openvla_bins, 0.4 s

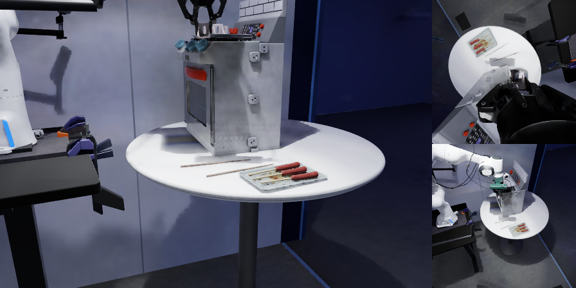R -34 -318 952, 3 94 34, -100 1 8, 36. Camera 367, 0 -96 -29

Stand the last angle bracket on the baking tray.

157 78 163 127 106 122 73
